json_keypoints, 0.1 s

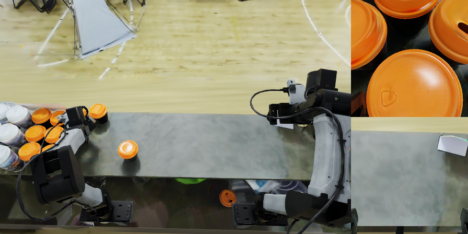R 270 -353 304, 46 0 -89, 1 -100 1, 98. L 324 495 88, 42 55 -73, 79 -61 0, 97. Camera -134 10 890, 56 3 -83, 2 -100 -2
{"right": {"points": [215.0, -352.3, 410.1, 269.5, -293.4, 303.1, 270.8, -411.6, 304.0]}, "left": {"points": [274.2, 429.3, 175.6, 370.7, 459.1, 88.2, 278.1, 530.5, 88.6]}}

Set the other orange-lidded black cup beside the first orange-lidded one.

{"right": {"points": [215.0, -352.3, 410.2, 269.6, -293.4, 303.2, 270.9, -411.6, 304.1]}, "left": {"points": [277.8, 434.4, 170.5, 374.1, 461.6, 81.8, 281.3, 534.7, 82.1]}}
